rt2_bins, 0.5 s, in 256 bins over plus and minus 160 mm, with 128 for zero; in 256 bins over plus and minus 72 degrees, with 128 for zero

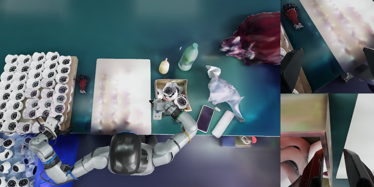R 301 -137 60, 35 0 -94, 1 100 1, 26. L 160 334 223, 68 -43 -59, -49 -87 6, 82. Camera 42 -46 1087, 29 1 -96, 1 -100 -1

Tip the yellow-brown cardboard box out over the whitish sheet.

0 129 128 128 128 128 128 176 128 128 128 128 128 128 0
